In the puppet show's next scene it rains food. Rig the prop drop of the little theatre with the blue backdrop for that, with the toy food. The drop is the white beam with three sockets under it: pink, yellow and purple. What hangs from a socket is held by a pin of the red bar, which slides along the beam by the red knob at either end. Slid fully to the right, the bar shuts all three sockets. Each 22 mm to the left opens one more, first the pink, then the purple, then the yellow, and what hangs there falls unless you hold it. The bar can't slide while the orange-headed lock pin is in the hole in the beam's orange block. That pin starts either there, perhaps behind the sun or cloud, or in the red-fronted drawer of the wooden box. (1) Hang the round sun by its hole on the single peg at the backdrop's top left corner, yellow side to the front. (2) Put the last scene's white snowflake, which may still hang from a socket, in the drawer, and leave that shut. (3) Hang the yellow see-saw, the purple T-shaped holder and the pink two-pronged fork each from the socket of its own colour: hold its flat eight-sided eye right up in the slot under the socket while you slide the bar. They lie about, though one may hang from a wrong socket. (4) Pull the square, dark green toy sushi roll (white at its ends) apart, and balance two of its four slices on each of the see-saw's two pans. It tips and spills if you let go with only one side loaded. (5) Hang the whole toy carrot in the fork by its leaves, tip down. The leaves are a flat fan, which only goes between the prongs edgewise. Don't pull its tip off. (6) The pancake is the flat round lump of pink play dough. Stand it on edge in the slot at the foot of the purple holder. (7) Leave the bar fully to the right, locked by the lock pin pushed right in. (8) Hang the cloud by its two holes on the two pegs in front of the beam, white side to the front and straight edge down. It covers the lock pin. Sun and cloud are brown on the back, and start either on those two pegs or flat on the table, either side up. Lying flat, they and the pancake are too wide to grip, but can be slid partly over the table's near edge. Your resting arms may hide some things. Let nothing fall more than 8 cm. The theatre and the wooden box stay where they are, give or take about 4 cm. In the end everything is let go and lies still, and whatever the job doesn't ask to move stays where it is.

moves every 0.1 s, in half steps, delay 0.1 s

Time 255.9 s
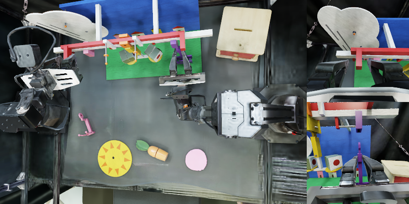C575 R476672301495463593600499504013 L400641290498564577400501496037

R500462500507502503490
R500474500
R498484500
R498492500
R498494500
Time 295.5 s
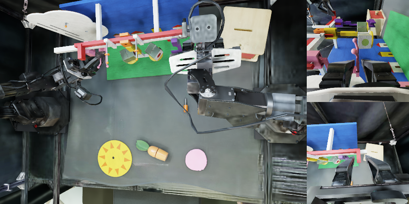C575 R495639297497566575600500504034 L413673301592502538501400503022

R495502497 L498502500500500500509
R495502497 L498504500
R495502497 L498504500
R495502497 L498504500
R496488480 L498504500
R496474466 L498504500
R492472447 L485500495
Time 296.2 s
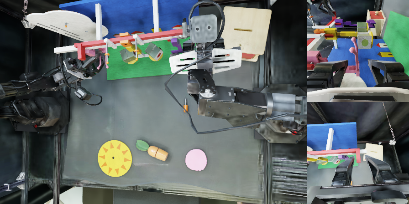C575 R495639296498566575600499503034 L413673301592501538501400502040

R488474437 L469496490
R483506434498500500500 L456494484
R480534437 L448498484
R482542448498500498500 L455500486
R482552450 L468500490
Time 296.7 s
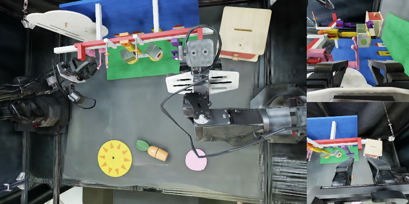C575 R493640283498567574600499503034 L405673297593502538502400502040

R482560448497500496500 L477500494
R479568443 L480500494
R484546460 L485500499
R486548460498498498500 L492500502
R485556456 L496500503
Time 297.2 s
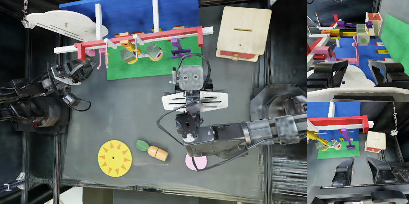C575 R489651275500568573600498501034 L402673296593502537501400502040

R484568446496500501500 L497500505
R488548460
R488548460 L499500504
R487556456 L498500502
R485566446498498498500 L496502503
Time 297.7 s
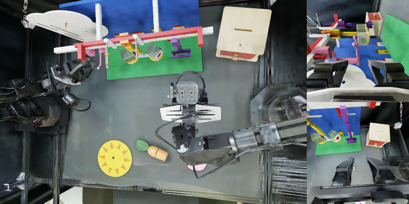C575 R486662267501569572600499500034 L402673296593502537501400502040

R490546461
R490546461
R490554457498500500500
R487566445
R492546459
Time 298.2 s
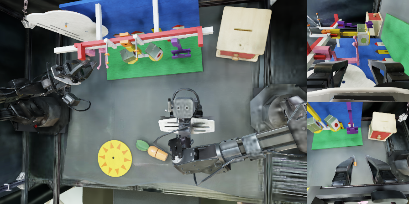C575 R483673258501570571600498500034 L402673296593502538501400502040

R492544459496498501500
R487550454
R483560442496498503500
R487540456
R488542458496498503500
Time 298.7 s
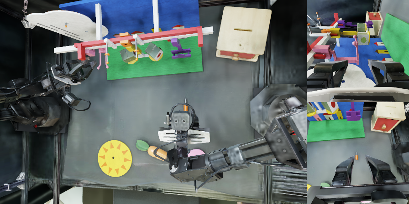C575 R480685250502571570600498500034 L402673296593502538501400503040

R485550456495500505500
R485556452495500505500
R490536461
R496532478
R498532490
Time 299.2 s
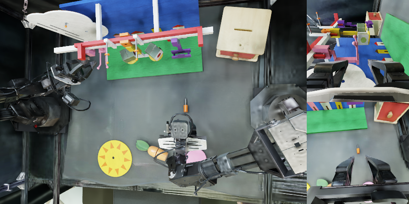C575 R478695243501573569600499499034 L402673296593502538501400503040

R503534495498500500500
R506530499
R506524501
R507518503
R505514507
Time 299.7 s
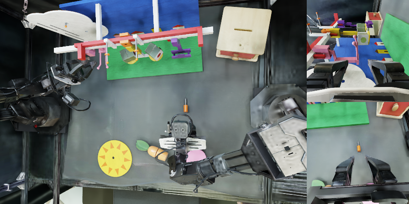C575 R478702242501574568600500500034 L402673296593502538501400503040

R504512509
R503510514
R504508509
R503504504
R500500498
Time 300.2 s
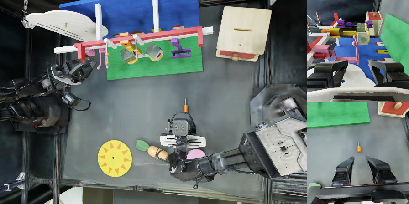C575 R477705244501574568600499500034 L402673296593502538501400503040

hold
R500496500
R500494498
R500494498
R500494498
R500494498
R500494498
R500494498
R500496498
R498496498
R500496498
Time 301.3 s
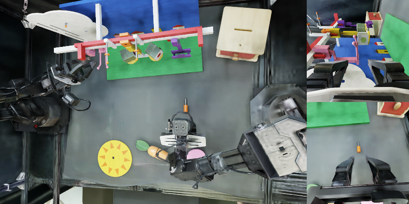C575 R478705244501573568600499499034 L402673296593502538501400503040

R500496498
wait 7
R502512508
R501522516500498500500
R504534530500496500500
R507542537
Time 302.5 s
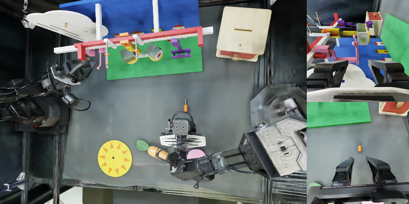C575 R477706244499574567600501501034 L402673296593502538501400503040

R510542539501498496500
R509536535
R510532529
R509528525
R508524523
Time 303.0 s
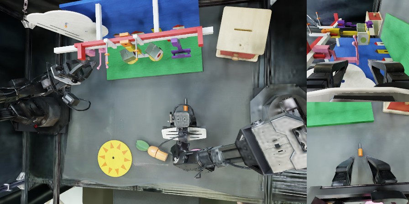C575 R477712250497574567600502502034 L402673296593502538501400503040

R508520519
R508520519
R510520520
R510522520
R510518519
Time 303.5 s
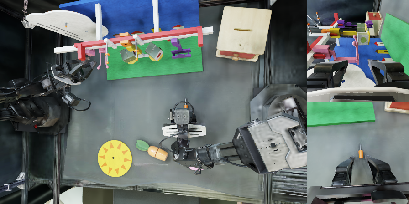C575 R477714252497574567600502502034 L402673296593502538501400503040

R511514514
R510512510
R510510510
R510510510
R510510510
R512510510
R512510510
R507508507
